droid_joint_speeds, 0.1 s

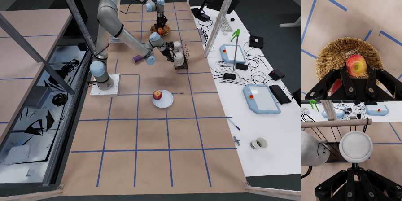R joints 99 -63 116 -177 -96 8, 638 -161 90, 56 0 -83, -1 -100 0, 11. L joints -74 -109 -113 -48 90 76, 545 393 53, 0 0 -100, -86 -50 0, 64. Camera 444 -1136 993, -2 51 -86, 100 -1 -3

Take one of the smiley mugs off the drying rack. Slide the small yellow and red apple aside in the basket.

[0.00, -0.12, 0.01, 0.10, 0.00, 0.00, 1.00, -0.02, 0.09, 0.04, -0.12, 0.00, -0.01, 0.73]
